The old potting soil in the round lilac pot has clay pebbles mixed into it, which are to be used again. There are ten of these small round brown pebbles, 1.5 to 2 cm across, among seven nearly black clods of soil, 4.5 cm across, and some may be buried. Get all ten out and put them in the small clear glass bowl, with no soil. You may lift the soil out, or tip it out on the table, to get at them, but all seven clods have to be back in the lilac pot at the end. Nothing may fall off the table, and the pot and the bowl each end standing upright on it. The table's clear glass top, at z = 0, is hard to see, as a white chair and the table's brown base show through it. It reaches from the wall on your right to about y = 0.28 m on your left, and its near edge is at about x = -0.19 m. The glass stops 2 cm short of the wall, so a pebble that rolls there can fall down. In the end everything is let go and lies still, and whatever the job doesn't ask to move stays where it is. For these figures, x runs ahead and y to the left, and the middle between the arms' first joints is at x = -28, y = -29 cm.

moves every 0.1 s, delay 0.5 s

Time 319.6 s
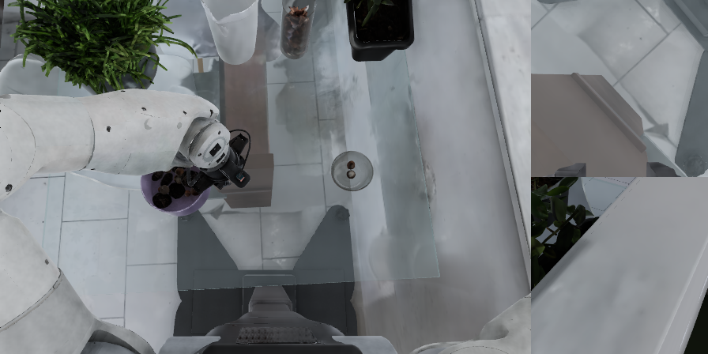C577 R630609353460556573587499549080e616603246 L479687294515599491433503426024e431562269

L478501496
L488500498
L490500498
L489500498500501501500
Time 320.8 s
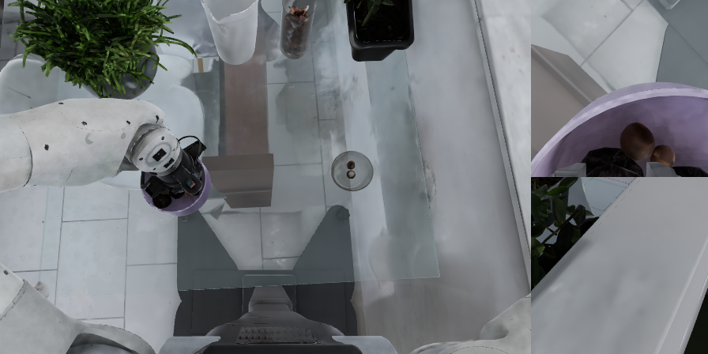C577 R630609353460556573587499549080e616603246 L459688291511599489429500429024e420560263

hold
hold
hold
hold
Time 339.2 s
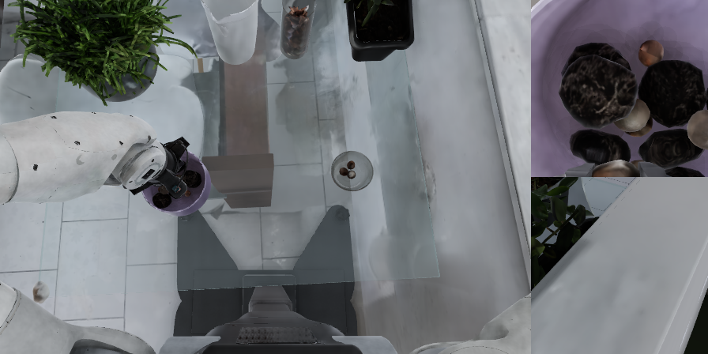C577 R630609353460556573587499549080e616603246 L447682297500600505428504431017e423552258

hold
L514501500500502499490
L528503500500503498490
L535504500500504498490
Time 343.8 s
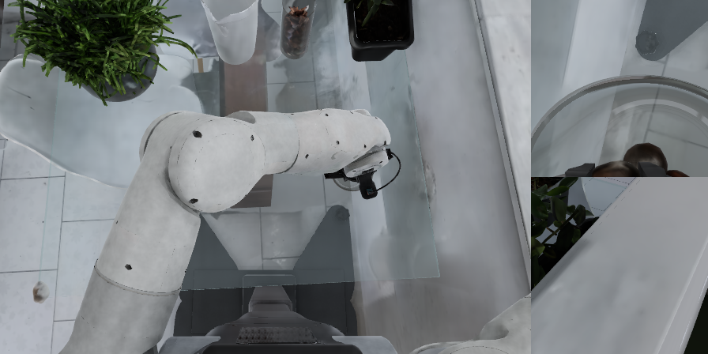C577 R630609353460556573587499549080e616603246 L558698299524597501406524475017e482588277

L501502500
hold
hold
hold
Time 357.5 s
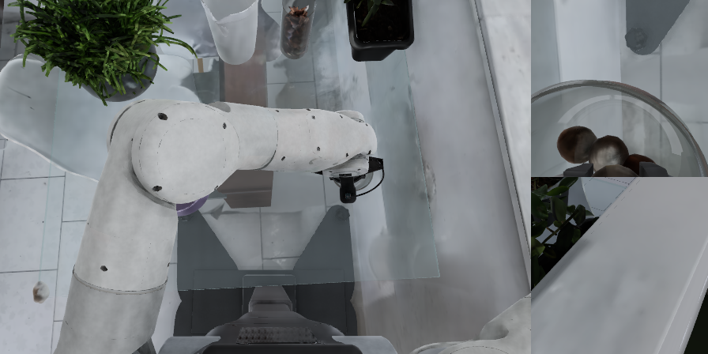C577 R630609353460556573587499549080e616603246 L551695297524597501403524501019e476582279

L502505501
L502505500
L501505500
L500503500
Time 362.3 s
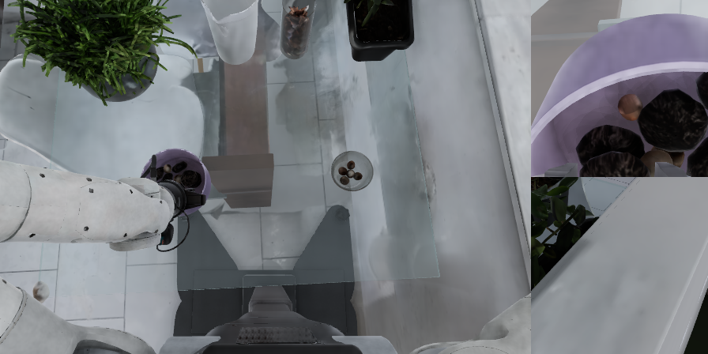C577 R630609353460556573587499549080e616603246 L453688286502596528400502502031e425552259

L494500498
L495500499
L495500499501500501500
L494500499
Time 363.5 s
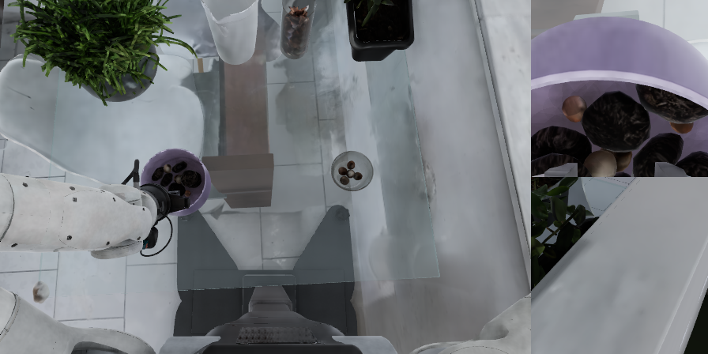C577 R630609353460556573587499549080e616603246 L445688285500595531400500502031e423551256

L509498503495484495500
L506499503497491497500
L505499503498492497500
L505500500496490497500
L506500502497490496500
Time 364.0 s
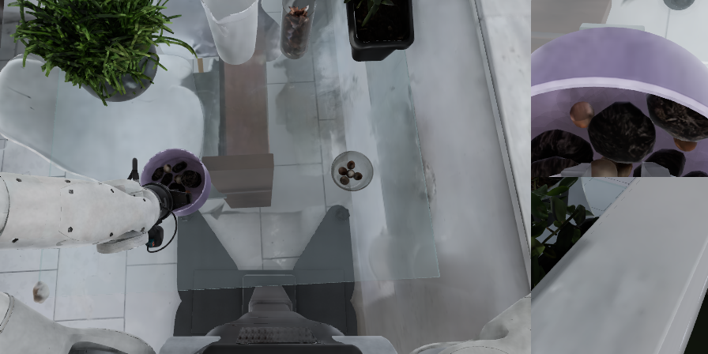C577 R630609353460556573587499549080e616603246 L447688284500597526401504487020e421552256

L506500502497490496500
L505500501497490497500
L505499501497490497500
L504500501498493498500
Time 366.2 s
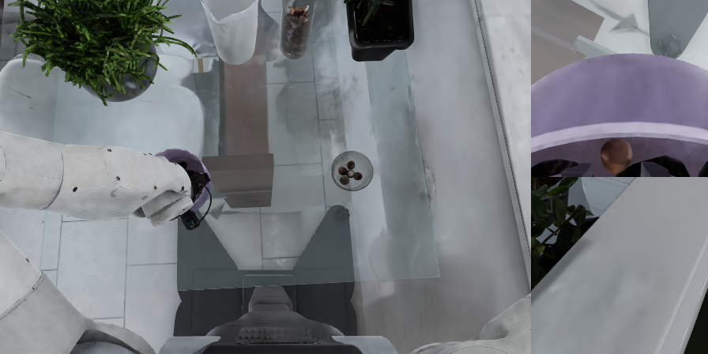C577 R630609353460556573587499549080e616603246 L453699287492599514413500451020e423565268

L500505502
L500505501
L500505501
L500505501
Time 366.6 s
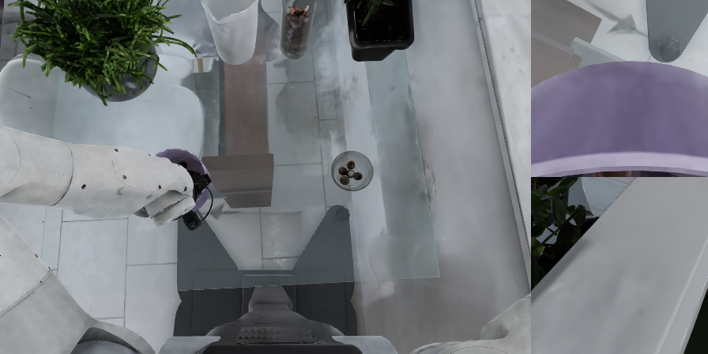C577 R630609353460556573587499549080e616603246 L452703287492599513413499451020e424568270

L500505502
L501504501
L501502501
hold
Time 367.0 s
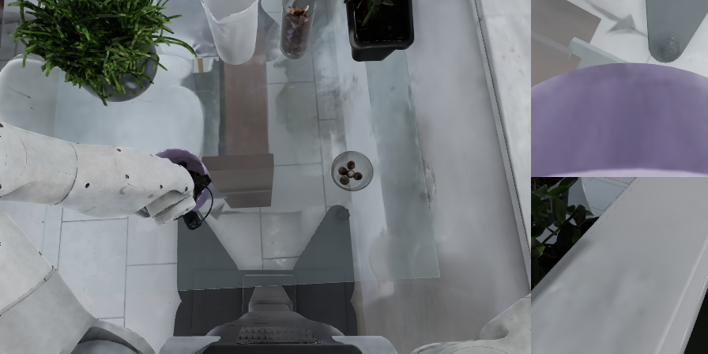C577 R630609353460556573587499549080e616603246 L452705287492599513413499451020e425570271

hold
hold
hold
L501500500500501499487
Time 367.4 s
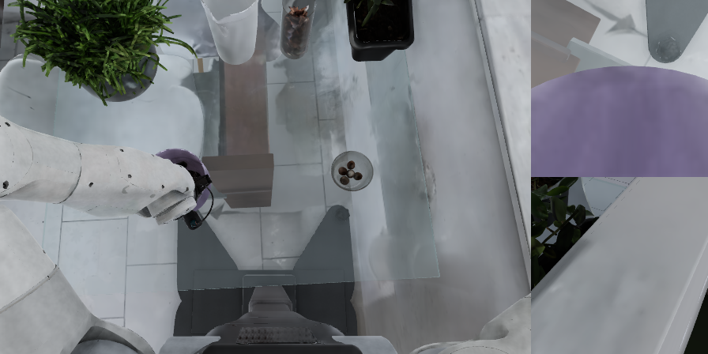C577 R630609353460556573587499549080e616603246 L452706288492599513413499451020e425571272

L500500500500500500487
L499500500500500500493
L500500500500500500494
L500500500500500500494
L500492499
L501485498
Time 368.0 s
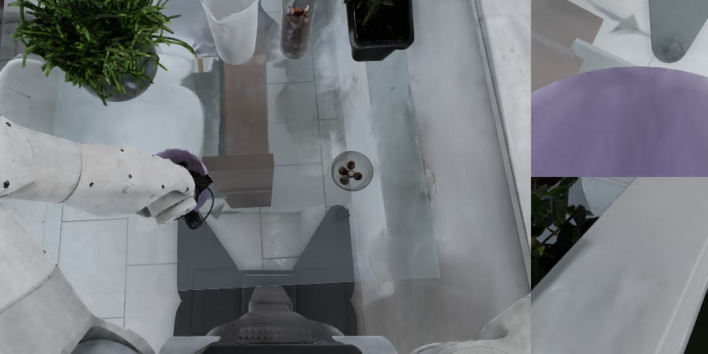C577 R630609353460556573587499549080e616603246 L453707288492599513413500451014e425571272

L502469496
L503457494
L498453505498500498490
L492455513495500496490
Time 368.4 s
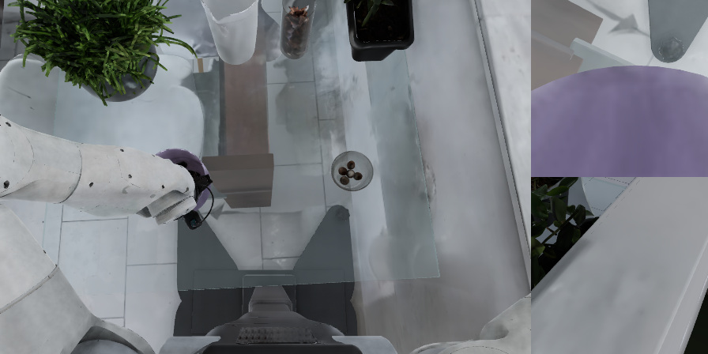C577 R630609353460556573587499549080e616603246 L452706288492599513413500451013e425570271

L484459525493499495490
L480462530492499494490e481491475
L486478523497498497490e487498486
L495493510
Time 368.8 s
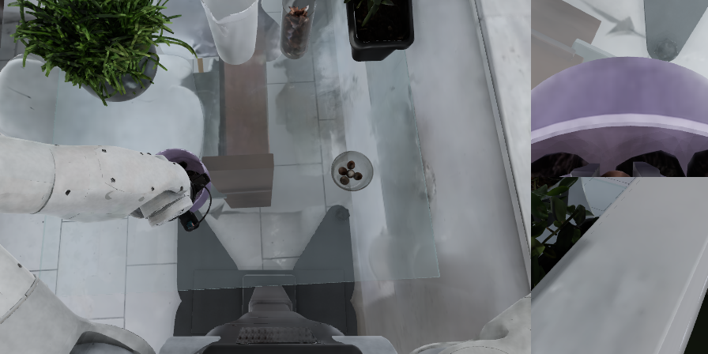C577 R630609353460556573587499549080e616603246 L453691285493599510412499452013e421560262

hold
hold
L515501500500501499490
L529503501500502498490
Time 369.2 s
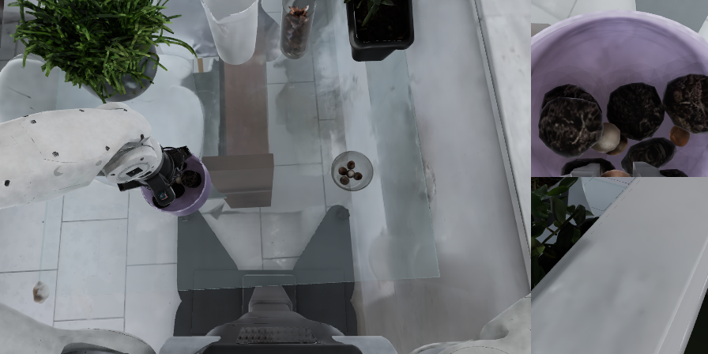C577 R630609353460556573587499549080e616603246 L447678293499600500412499452013e416553253

L536504500500504497490
L536504500500503497490
L536504500501503498490
L536504501501503498490
L536504500500503498490
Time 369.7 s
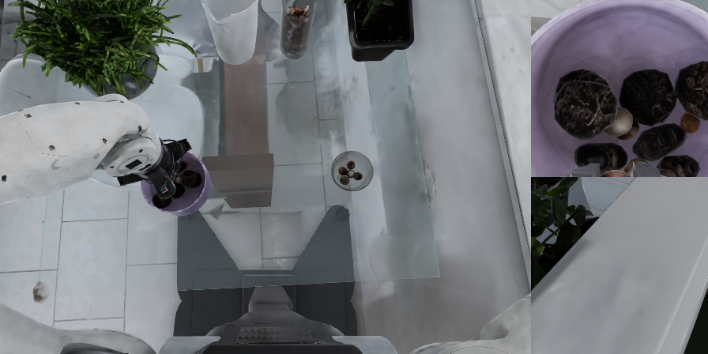C577 R630609353460556573587499549080e616603246 L450677295500600500413500451013e416553254

L535504501500503498490e512510515
L536504500500503497490e512510515
L536504500500503497490
L536504501501503498490
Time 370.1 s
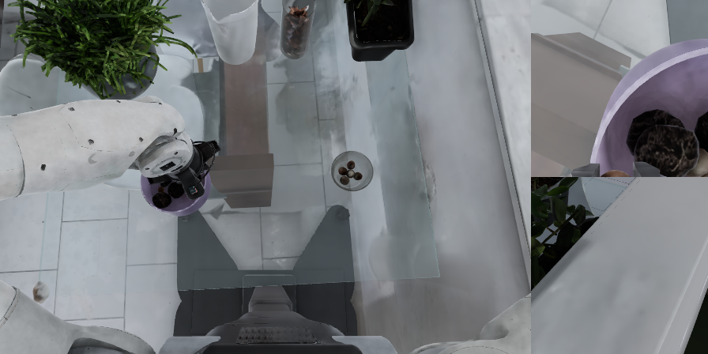C577 R630609353460556573587499549080e616603246 L465679295504600501411504455013e422555260

L536504501501502498490
L536504500500503497490
L536504500500503497490
L536504500500502498490
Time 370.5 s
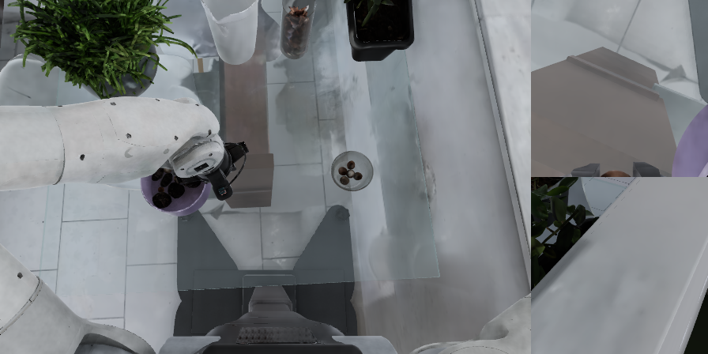C577 R630609353460556573587499549080e616603246 L479680295507600501409507458013e429558266

L536504500501503498490
L536504501501503497490e516514511
L536504500500502497490e516515510
L536504500500502498490
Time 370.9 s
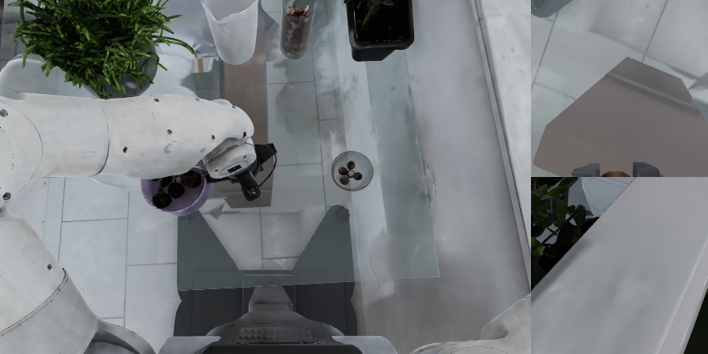C577 R630609353460556573587499549080e616603246 L494682295510599501408510462013e437561271

L536504500500503498490
L536504501500503497490
L535504500500502497490
L536504499500502498490
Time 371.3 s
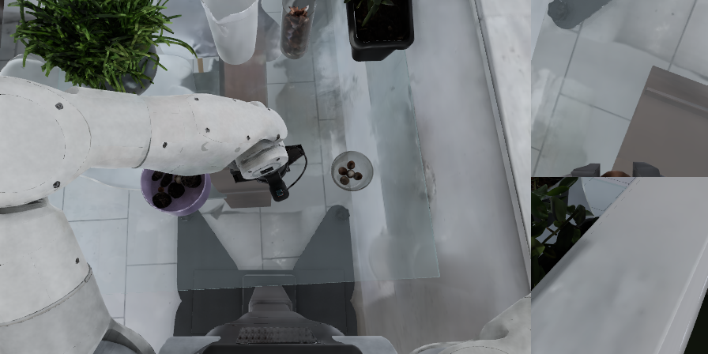C577 R630609353460556573587499549080e616603246 L510683296514599502407514465013e446565275

L536504500501503498490
L536504501501503497490
L535505500500502497490
L535508500500502498490
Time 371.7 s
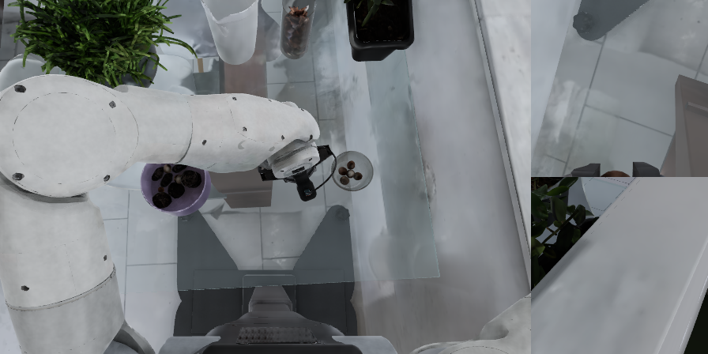C577 R630609353460556573587499549080e616603246 L523685296517599501407517468013e454569278

L534511500500503498490
L520507499
L515509500
L517513501500501498490
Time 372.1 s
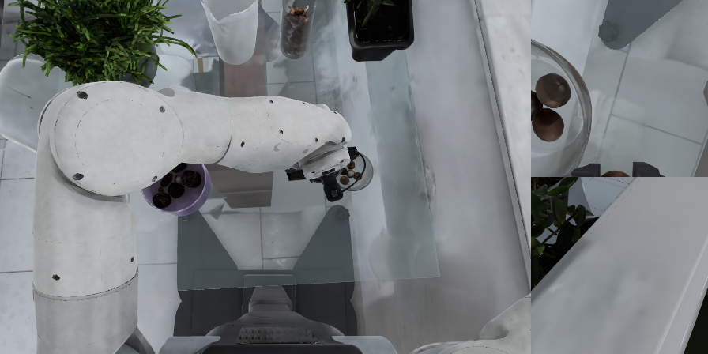C577 R630609353460556573587499549080e616603246 L537686296520598502406520472013e463574279

L517515499
L508509500e512504497
L506508499e511502497
L504509502
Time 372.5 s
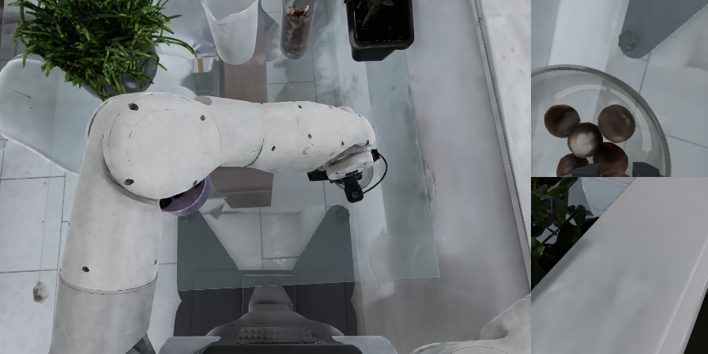C577 R630609353460556573587499549080e616603246 L549690296523597502406522474013e472580279

L504510500
L504509500
L503507500
L502506500
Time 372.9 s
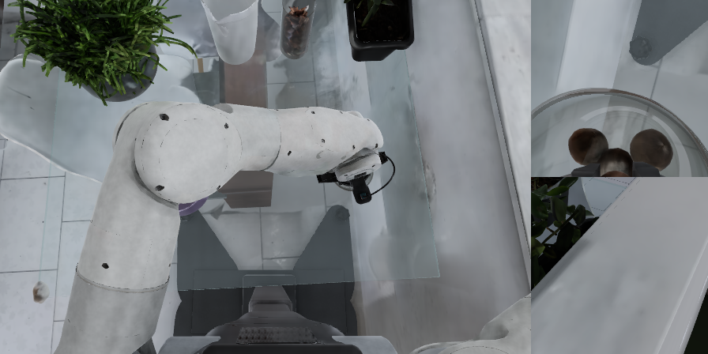C577 R630609353460556573587499549080e616603246 L553694296524597501406524475013e476584279

L502506500
L503505500
L503505500
L502505500
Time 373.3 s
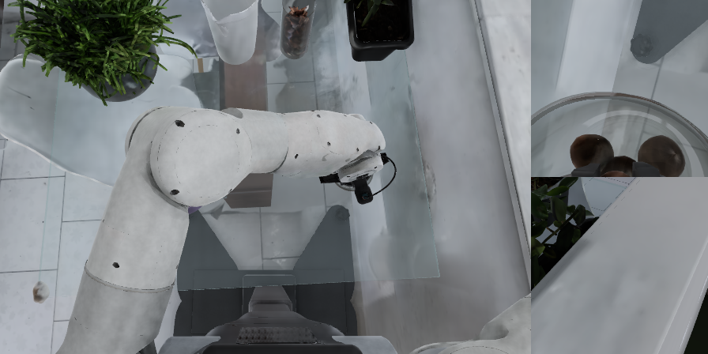C577 R630609353460556573587499549080e616603246 L555697296524597501406523475013e479586278

L501503500
Le504497498
Le503496498
hold
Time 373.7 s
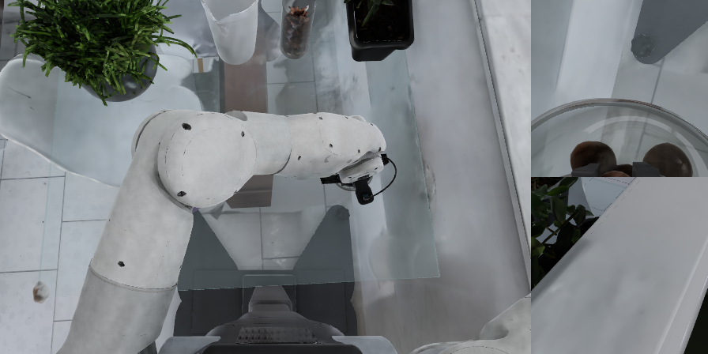C577 R630609353460556573587499549080e616603246 L556699296524597501406523475013e480588278

hold
hold
L500499500500501500514
L500499499500501500507
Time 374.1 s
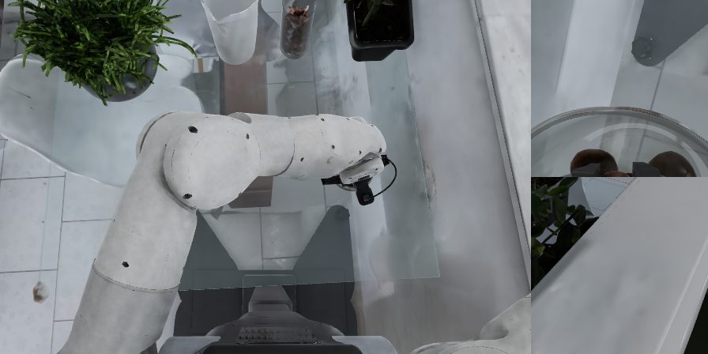C577 R630609353460556573587499549080e616603246 L556700296524597501406523475013e481588278

L494486500
L488474499
L481470500
L476473498501501502500
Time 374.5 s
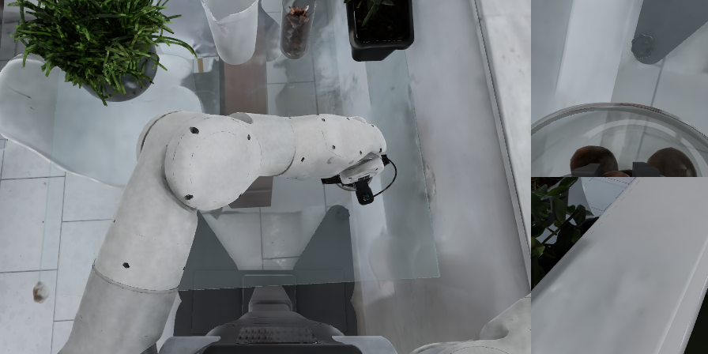C577 R630609353460556573587499549080e616603246 L556700296524597501406523475014e481587278

L471480498500502503500
L469485498500503503500
L465491498500503504500
L464495497500502504500
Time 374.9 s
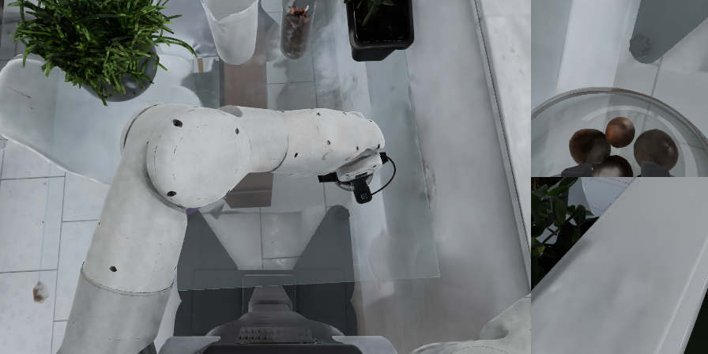C577 R630609353460556573587499549080e616603246 L553694296524597501406523476020e477582278

L464498498500502504500
L464500498500503504500
L464500498500503503500e477493499
L464500497500502503500e476494499
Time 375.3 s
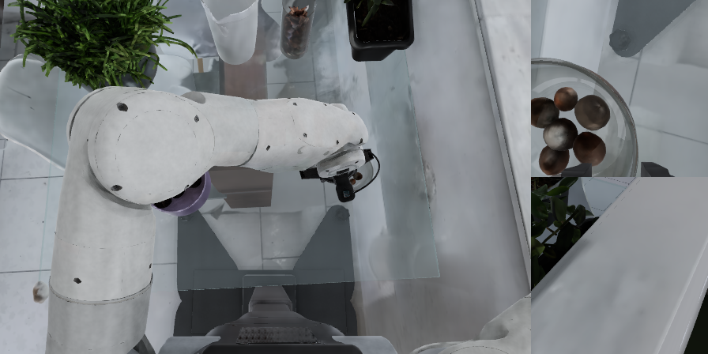C577 R630609353460556573587499549080e616603246 L541686295520598500404520478020e469573277

L464501496499502504500
L464501496499502504500
L463501498500502504500
L464501497500503504500
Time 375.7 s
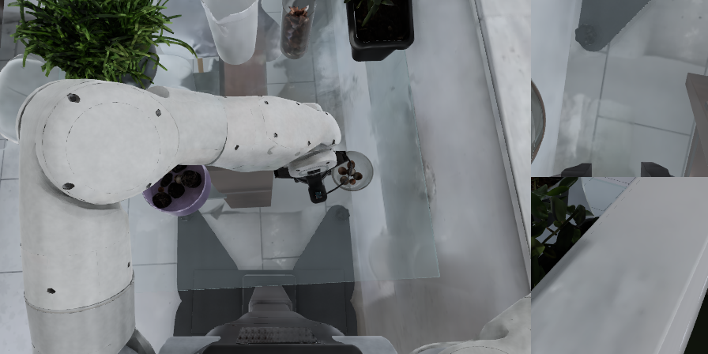C577 R630609353460556573587499549080e616603246 L526685295515599500403515482020e461568277

L464500497500502504500
L464500497500502503500
L464500497499502503500
L463501497499502504500
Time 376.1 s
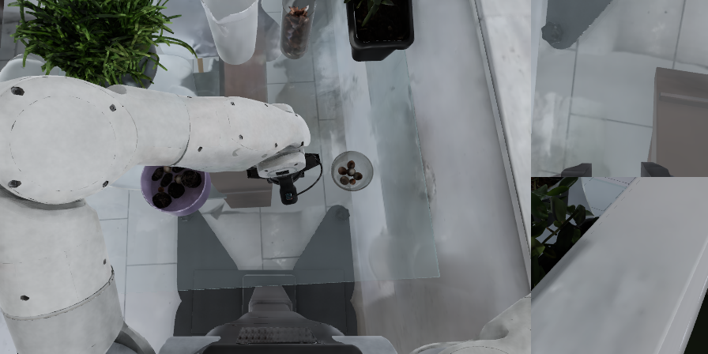C577 R630609353460556573587499549080e616603246 L512686294510600500402510485020e453565276

L464501497500502504500e479497494
L464500496500502503500e477498493
L465500496499502503500
L464501497499502504500
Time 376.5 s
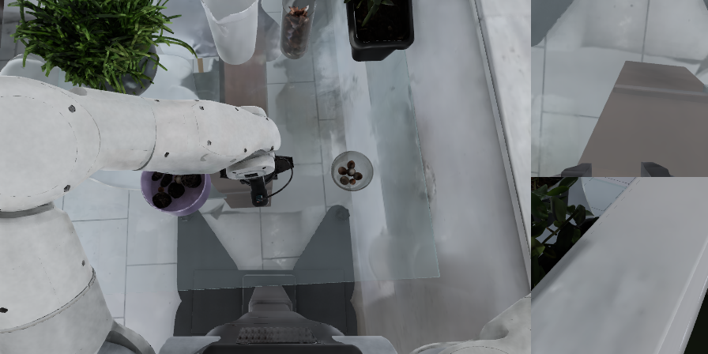C577 R630609353460556573587499549080e616603246 L497686294505600500401505488020e446562273

L464501497500502504500
L464500496500502503500
L465500496499502503500
L465500497499502504500
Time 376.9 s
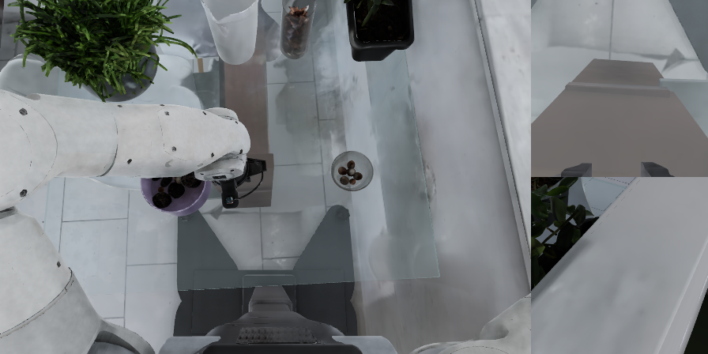C577 R630609353460556573587499549080e616603246 L482686293500600500400500492020e438560270

L465501497500502504500
L464501496500502503500e479500489
L467500496499501503500e480501489
L473500497499501502500
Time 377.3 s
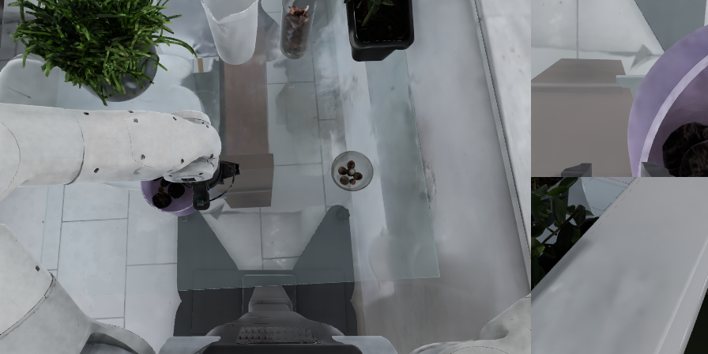C577 R630609353460556573587499549080e616603246 L465687292494600499400494496020e430558266

L478500498500501502500
L488500497
L491500498500501501500
L489500498
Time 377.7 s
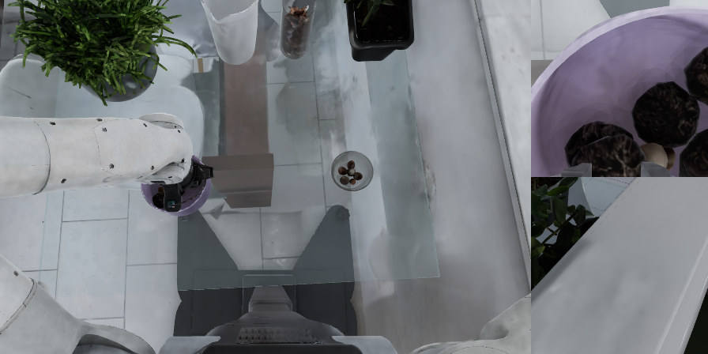C577 R630609353460556573587499549080e616603246 L453687292489599500401489498020e425557263

L489500498
L491500498499500501500
L493500499
L494500499
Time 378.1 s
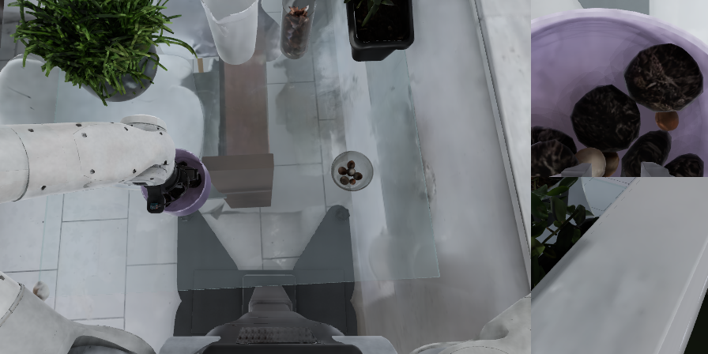C577 R630609353460556573587499549080e616603246 L445687291487599500401487500020e421557261

L494500499500501501500
L494500499
L495500498
L496500498
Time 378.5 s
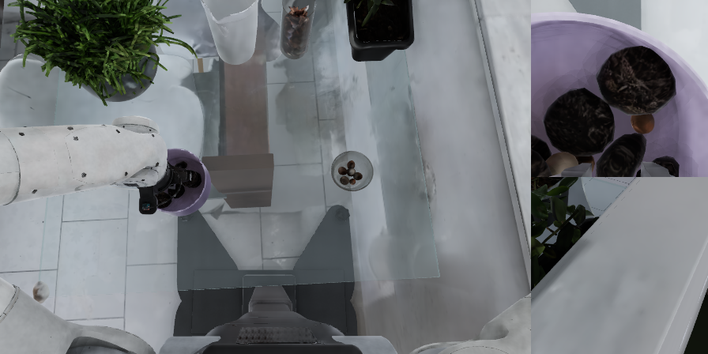C577 R630609353460556573587499549080e616603246 L441687291486599500401486500020e420557260

L498500499
hold
hold
hold
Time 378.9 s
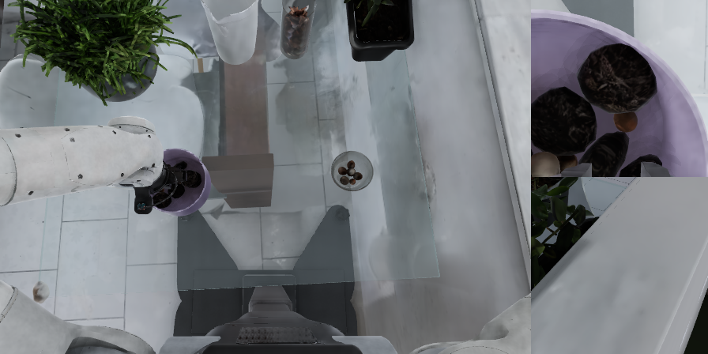C577 R630609353460556573587499549080e616603246 L439687291484599500401484501020e419557259

L498512499
L496525499
L495529498
L496524498
L497519498
L499511499
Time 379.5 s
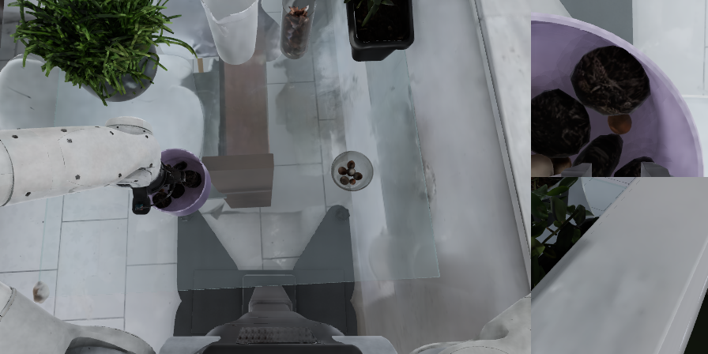C577 R630609353460556573587499549080e616603246 L438689291485599501401485501020e419558260

L499509499
L499510501
L499510500
L500508500
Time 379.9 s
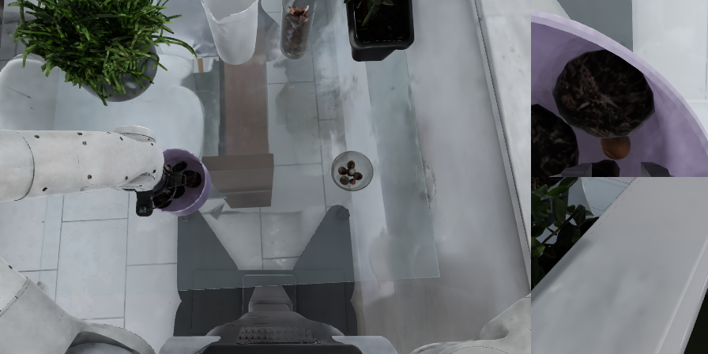C577 R630609353460556573587499549080e616603246 L436699291484599500401484501020e419564264

L500507500
L500506500
L500505500
L501505500
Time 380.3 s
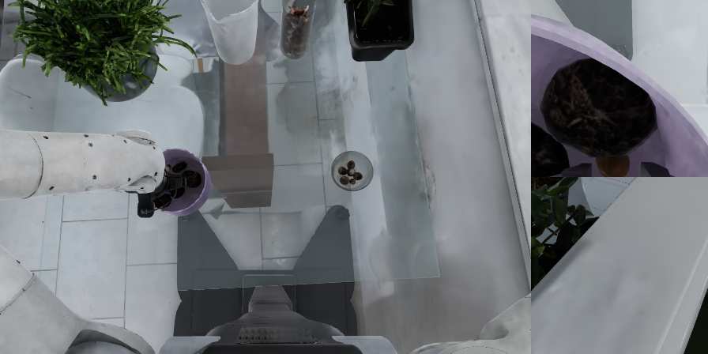C577 R630609353460556573587499549080e616603246 L435702291484599500401484501020e419567266

L501505501
L501504501
hold
hold
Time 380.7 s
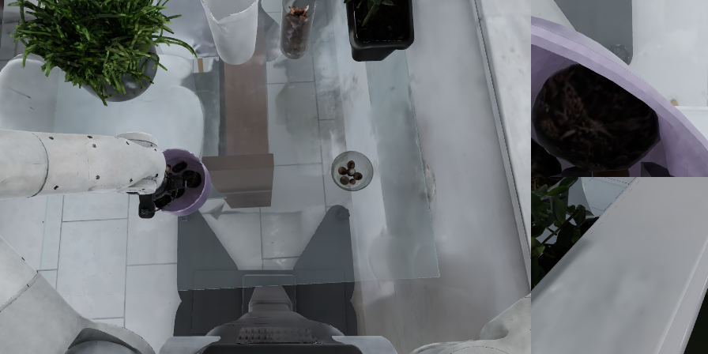C577 R630609353460556573587499549080e616603246 L435704291484599500401484501020e419569267

hold
hold
L500500500500500500487
L500500500500500500487
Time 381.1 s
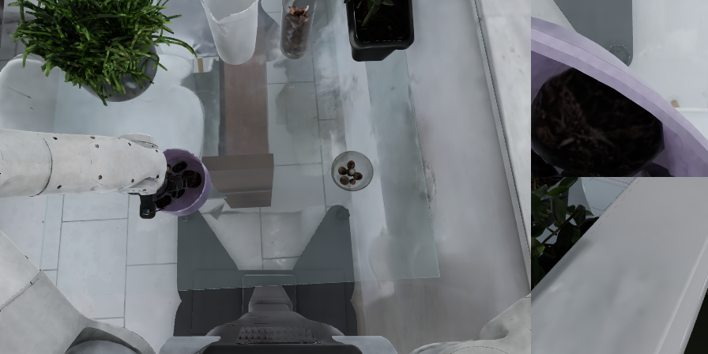C577 R630609353460556573587499549080e616603246 L435706291484599500401484501020e419570268

L500500500500500500493
L500500500500500500494
L500500500500500500494
L501492500
L502485500
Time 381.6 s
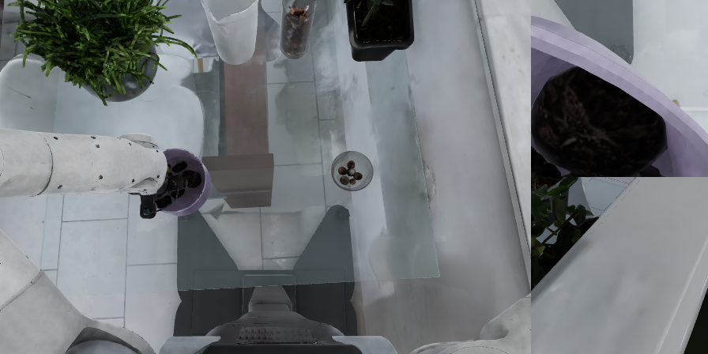C577 R630609353460556573587499549080e616603246 L435706291485599500401485501013e419570268

L504470500
L506460499
L511456506501500497490
L513457509501500493490
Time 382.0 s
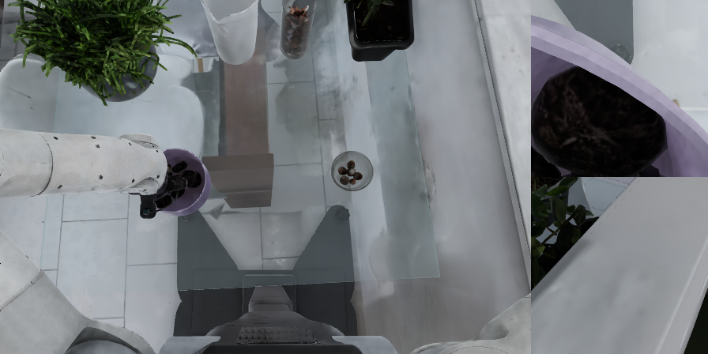C577 R630609353460556573587499549080e616603246 L435705291485599500401485501013e419568267

L517459514501500490490
L519462517500499488490
L511477514501499492490e489497486
L502492507e493501494
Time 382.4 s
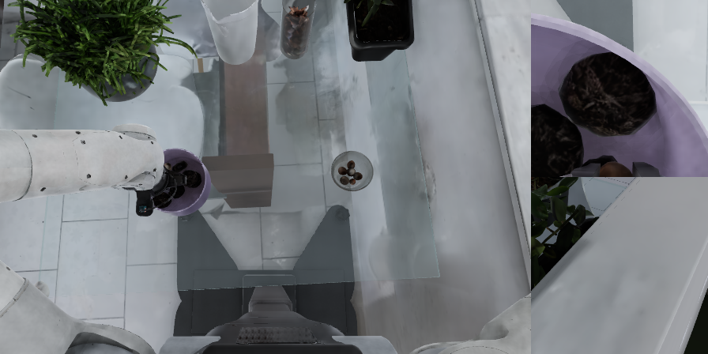C577 R630609353460556573587499549080e616603246 L438693291485599499401485502013e418561262

hold
hold
hold
L514501500
